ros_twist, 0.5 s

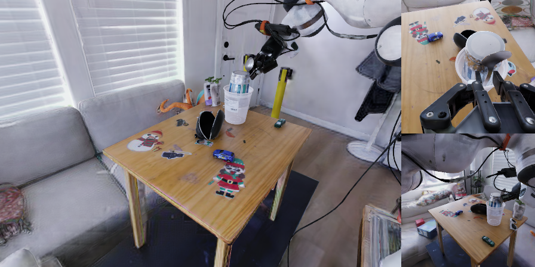R 625 -241 183, 27 72 -64, 94 -35 0, 26. Camera 314 556 410, 48 -71 -51, -82 -57 1

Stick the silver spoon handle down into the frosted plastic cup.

twist: {linear: {x: -0.001, y: -0.002, z: 0.002}, angular: {x: 0.00, y: 0.00, z: 0.00}}
gripper: {position: 0.037}
